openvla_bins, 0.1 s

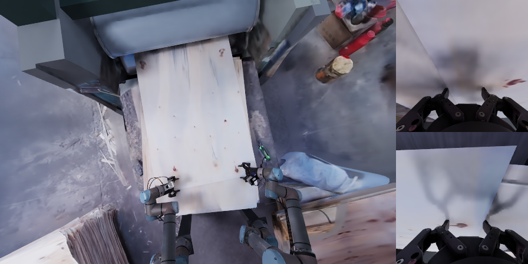R 335 321 1250, -65 14 75, 15 99 -5, 88. L -153 419 1239, 64 0 77, -7 -100 5, 88. Camera 1390, 0 -10 -99

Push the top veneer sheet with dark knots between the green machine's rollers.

128 125 128 128 128 128 255 128 125 128 128 128 128 255
